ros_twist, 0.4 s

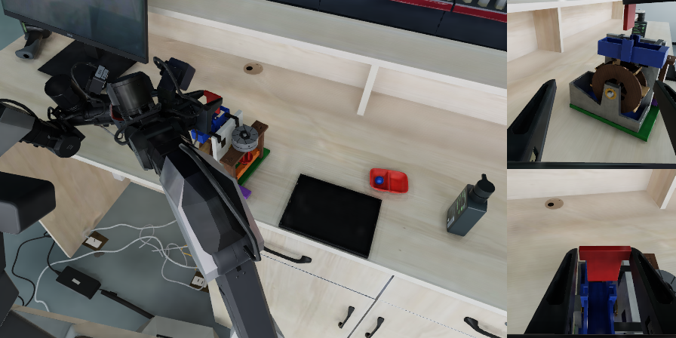R 419 -135 202, 91 -36 -21, -36 -93 4, 39. L 440 0 138, 19 -97 17, -98 -19 1, 80. Camera -140 -330 704, 62 11 -78, 20 -98 2

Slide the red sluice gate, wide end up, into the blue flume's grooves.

right_twist: {linear: {x: -0.003, y: 0.006, z: -0.015}, angular: {x: 0.02, y: -0.04, z: -0.01}}
right_gripper: {position: 0.028}
left_twist: {linear: {x: 0.000, y: 0.000, z: 0.000}, angular: {x: 0.00, y: 0.00, z: 0.00}}
left_gripper: {position: 0.080}
